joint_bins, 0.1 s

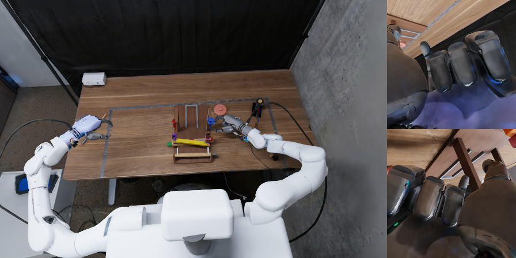R joints 20 -65 -124 -87 23 27 -23, 562 -141 100, 1 68 -73, -100 1 0, 31, tips -62 -145 236, -58 -184 236, -27 -148 136, -6 -149 133, 15 -156 127. L joints 83 66 -35 -87 9 -50 -26, 464 399 273, 19 -37 -91, 96 -14 25, 34, tips -55 151 229, -55 193 230, -23 156 128, -5 159 123, 14 165 116. Camera -113 17 1304, 48 -2 -87, -4 -100 0

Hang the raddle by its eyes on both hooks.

117 133 130 141 132 148 123 78 128 128 128 128 128 128 128 128 128 128 128 128 128 128 128 128 128 128 128 128 128 128 98 128 128 128 128 128 128 128 128 128 128 128 128 128 128 128
